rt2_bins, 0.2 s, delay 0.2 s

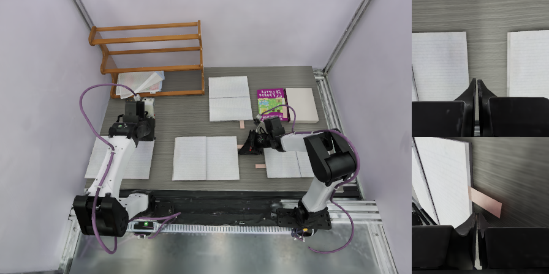R 278 -70 13, 21 72 -66, 5 -68 -73, 0. L 271 306 157, 58 1 -82, 1 -100 -1, 0. Camera -154 23 949, 47 7 -88, 6 -100 -5

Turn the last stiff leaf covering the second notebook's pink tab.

0 129 133 132 128 128 129 255 128 128 128 128 128 128 255
